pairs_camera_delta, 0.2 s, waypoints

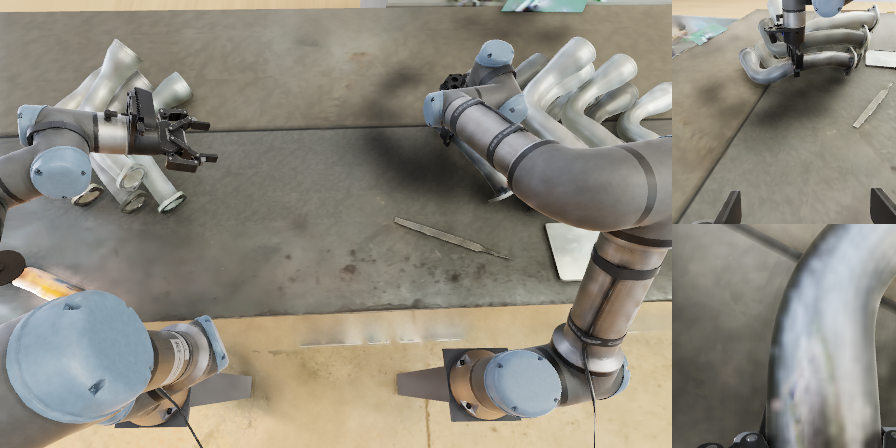R 360 -260 1113, -1 41 91, 85 -47 23, 58. L -270 -180 806, 81 -4 58, 32 87 -38, 87. Camera 970, 2 -40 -91

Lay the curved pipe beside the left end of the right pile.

R: position x=+3 y=+1 z=+0 rotation rx=+0.0 ry=-0.1 rz=-0.1 grip=-41 | L: position x=+0 y=+0 z=+0 grip=+1
